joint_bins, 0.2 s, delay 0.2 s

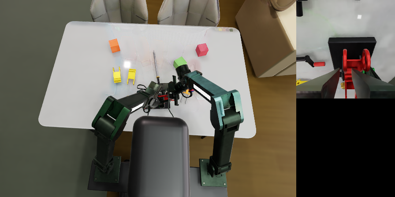R joints 20 126 85 -40 -25 -72, 386 -46 77, -2 46 -89, -100 -4 1, 21. L joints -30 119 65 -18 12 -37, 331 1 49, 14 -36 -92, -3 93 -37, 25. Camera 46 49 949, 34 2 -94, 3 -100 -1

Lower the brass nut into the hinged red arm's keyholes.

121 106 110 132 136 129 56 134 118 141 96 127 125 94
